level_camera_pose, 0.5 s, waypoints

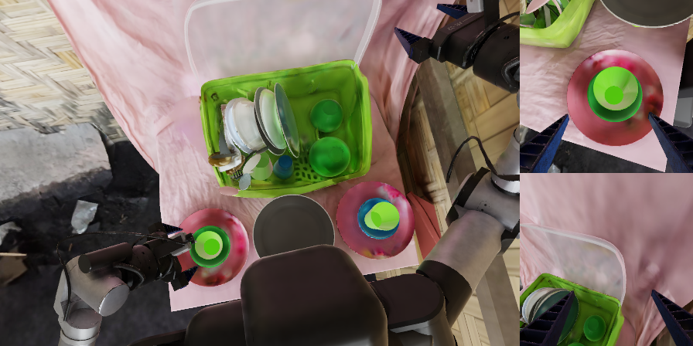R 311 567 454, -48 41 78, 86 1 52, 103. L -189 917 28, 49 83 27, 45 3 -89, 103. Camera 1076, 0 97 25, 100 0 0
R578642363452541578586501552103 L453729257549583527545503411103

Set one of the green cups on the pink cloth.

R578642363453541578586501551103 L454730254550584522539501408103
